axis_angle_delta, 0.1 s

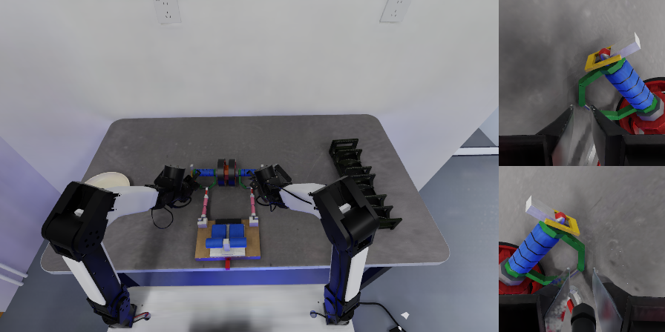R 416 -99 48, 66 18 -73, -47 -65 -59, 20. L 420 152 46, 65 -21 -73, 44 -67 59, 16. Camera -126 -53 815, 64 -1 -76, -1 -100 0

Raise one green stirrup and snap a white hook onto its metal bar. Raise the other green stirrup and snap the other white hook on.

right position: 0.3 0.1 -0.3; gripper: 2.0
left position: 0.5 -0.1 -0.2; rotation: 0.06 -0.66 -0.75 0.3; gripper: 1.6
